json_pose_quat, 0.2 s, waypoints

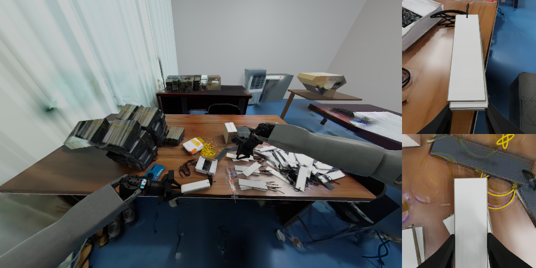R 633 -170 32, 8 42 -90, 94 -32 -6, 34. L 431 153 15, 19 -82 -54, -98 -22 -1, 35. Base. Camera 154 60 534, 82 -1 -58, -1 -100 0
{"right": {"position": [0.633, -0.170, 0.032], "rotation": [0.151, -0.798, -0.561, -0.159], "gripper": 0.034}, "left": {"position": [0.431, 0.153, 0.015], "rotation": [0.296, 0.684, -0.552, 0.375], "gripper": 0.035}, "base": [0.000, 0.000, 0.000]}

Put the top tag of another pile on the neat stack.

{"right": {"position": [0.633, -0.170, 0.034], "rotation": [0.151, -0.796, -0.565, -0.158], "gripper": 0.027}, "left": {"position": [0.430, 0.153, 0.015], "rotation": [0.293, 0.685, -0.553, 0.372], "gripper": 0.028}}
